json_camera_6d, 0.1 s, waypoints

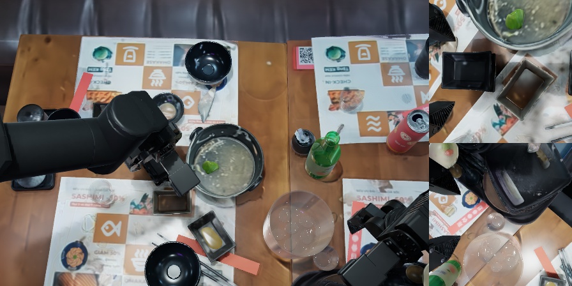R 271 171 824, 1 34 94, -66 -71 26, 59. L -134 22 1024, -10 21 97, -80 57 -21, 84. Camera 1057, 0 -34 -94
{"right": {"position": [0.271, 0.171, 0.824], "rotation": [-0.751, 0.623, -0.217, -0.660, -0.706, 0.258], "gripper": 0.059}, "left": {"position": [-0.134, 0.022, 1.024], "rotation": [0.598, 0.794, -0.109, -0.795, 0.570, -0.205], "gripper": 0.084}}

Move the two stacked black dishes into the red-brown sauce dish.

{"right": {"position": [0.272, 0.169, 0.823], "rotation": [-0.753, 0.622, -0.213, -0.657, -0.709, 0.255], "gripper": 0.060}, "left": {"position": [-0.134, 0.022, 1.024], "rotation": [0.596, 0.795, -0.110, -0.797, 0.569, -0.204], "gripper": 0.084}}
